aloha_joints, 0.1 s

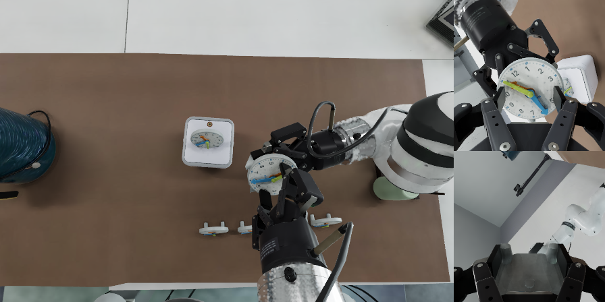R joints -1 11 9 -114 84 83 15, 488 -58 344, -30 95 2, -74 -22 -64, 69. L joints -14 -1 -45 -103 40 125 42, 467 -84 376, 67 -5 -74, -66 42 -62, 67. Camera 467 7 765, 14 -1 -99, 0 -100 1
[-0.238, -0.012, -0.794, -1.801, 0.695, 2.190, 0.731, 0.77, -0.019, 0.189, 0.154, -1.984, 1.467, 1.453, 0.258, 0.79]

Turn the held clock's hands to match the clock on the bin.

[-0.241, -0.008, -0.795, -1.795, 0.694, 2.178, 1.235, 0.76, -0.019, 0.189, 0.154, -1.984, 1.467, 1.453, 0.258, 0.55]
